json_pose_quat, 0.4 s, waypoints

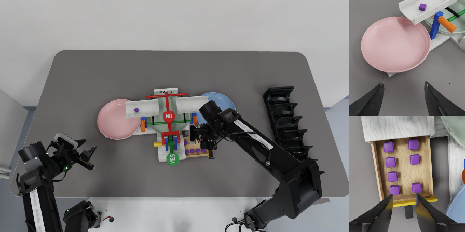R 286 -120 92, 3 17 -98, 100 -1 3, 26. L 240 303 172, 67 -37 -65, -49 -87 -1, 44. Camera 16 7 896, 43 -1 -90, 1 -100 1
{"right": {"position": [0.286, -0.120, 0.092], "rotation": [0.050, -0.708, -0.701, -0.072], "gripper": 0.026}, "left": {"position": [0.240, 0.303, 0.172], "rotation": [0.102, 0.877, -0.230, 0.409], "gripper": 0.044}}

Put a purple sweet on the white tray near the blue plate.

{"right": {"position": [0.270, -0.138, 0.070], "rotation": [0.078, -0.667, -0.738, -0.067]}}
